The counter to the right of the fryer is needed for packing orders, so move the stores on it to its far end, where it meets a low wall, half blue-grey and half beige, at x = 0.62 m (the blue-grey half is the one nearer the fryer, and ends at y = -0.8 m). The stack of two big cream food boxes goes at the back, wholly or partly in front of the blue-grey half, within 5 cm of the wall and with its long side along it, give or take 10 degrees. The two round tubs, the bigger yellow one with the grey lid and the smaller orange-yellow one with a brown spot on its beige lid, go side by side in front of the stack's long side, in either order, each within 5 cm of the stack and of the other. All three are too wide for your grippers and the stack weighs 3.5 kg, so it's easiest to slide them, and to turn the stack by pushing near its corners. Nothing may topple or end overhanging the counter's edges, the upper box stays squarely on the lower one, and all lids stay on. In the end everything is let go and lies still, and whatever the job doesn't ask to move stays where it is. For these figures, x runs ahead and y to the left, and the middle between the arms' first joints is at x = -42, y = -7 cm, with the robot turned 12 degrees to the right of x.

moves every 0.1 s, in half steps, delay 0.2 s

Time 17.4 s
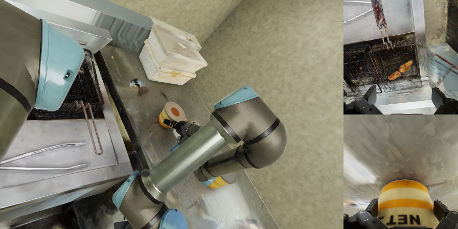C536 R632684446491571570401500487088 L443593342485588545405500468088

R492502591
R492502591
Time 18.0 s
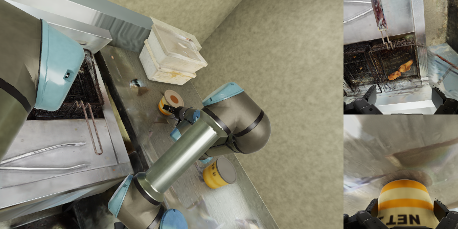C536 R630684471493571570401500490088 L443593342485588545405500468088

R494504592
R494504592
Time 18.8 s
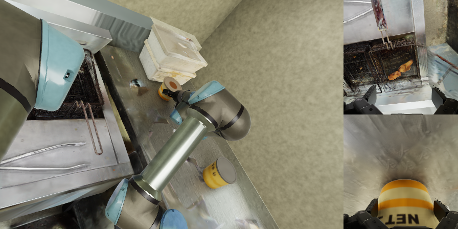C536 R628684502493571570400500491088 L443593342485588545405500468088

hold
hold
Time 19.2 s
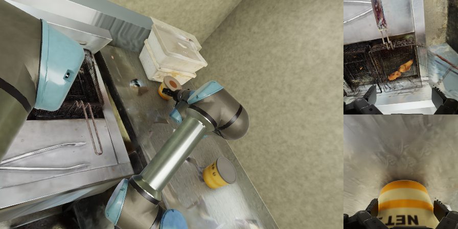C536 R628684503493571570400500491088 L443593342485588545405500468088

R509486476500502500500
R516472451
R537454416
R550448399
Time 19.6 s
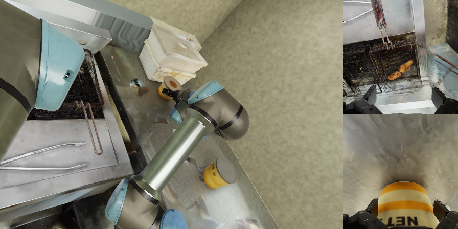C536 R629684500494571570400500491088 L443593342485588545405500468088

R569446383500502500500
R573446378
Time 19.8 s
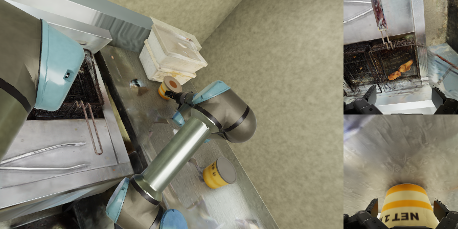C536 R632680493494571570400500492088 L443593342485588545405500468088

R579450373498502499500
R579452373
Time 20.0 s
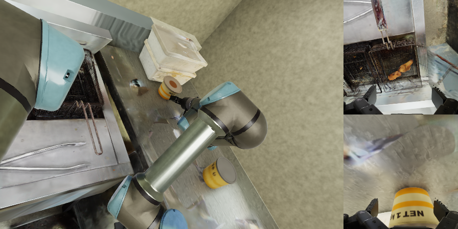C536 R638675482494571570400499492088 L443593342485588545405500468088

R581456374498502499500
R581456374498502499500
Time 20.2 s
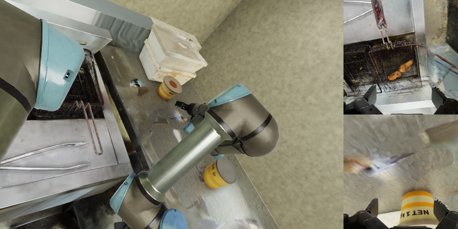C536 R645671470495572570400500493088 L443593342485588545405500468088

R581460374496504499500
R581460374496502500500
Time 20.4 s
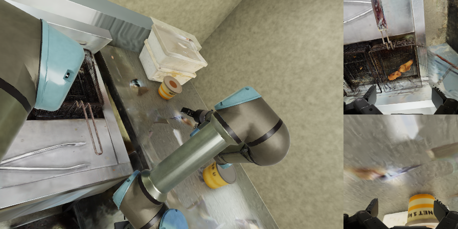C536 R653667459495572569400500493088 L443593342485588545405500468088

R581462372496502500500
R583462373496500500500
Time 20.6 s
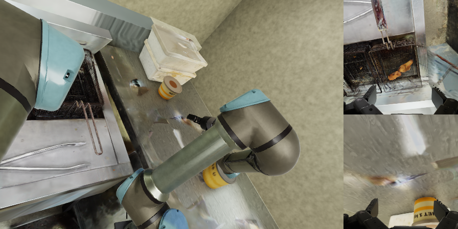C536 R662663444496573568400500495088 L443593342485588545405500468088

R583464373494500498500
R583466373
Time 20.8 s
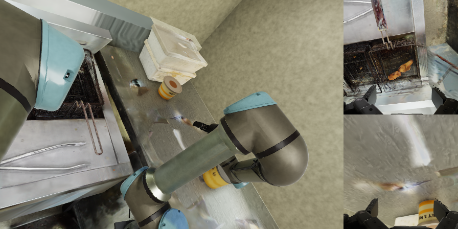C536 R667661435496574567400499495088 L443593342485588545405500468088

R583468373496500499500
R584470371496498500500
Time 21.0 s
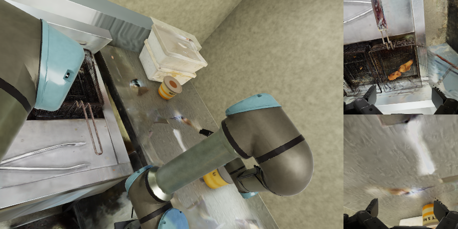C536 R677657421496576565400500495088 L443593342485588545405500468088

R584474371
R586474372498496499500
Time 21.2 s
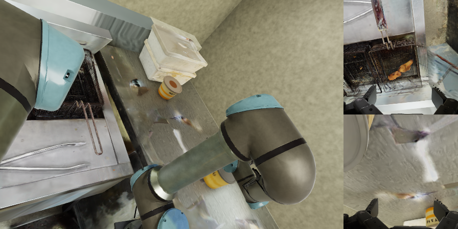C536 R682655412496576565400499495088 L443593342485588545405500468088

R587482374499494497500
R589484375501490498500
